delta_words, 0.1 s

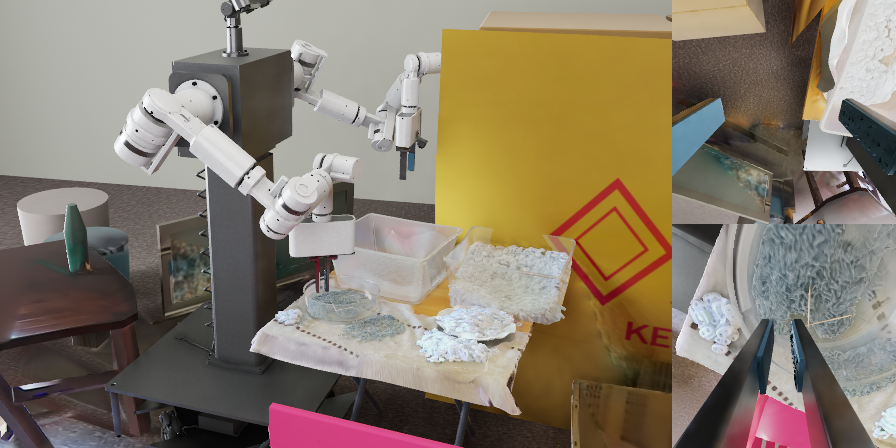R -35 813 1771, 0 100 0, 98 0 17, 13. L 214 644 2231, -1 100 0, -32 0 -95, 94. Camera 890, 0 34 94, 100 0 0

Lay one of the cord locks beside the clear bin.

R left 47 up 6 near 34 cw 7 open 16 L right 0
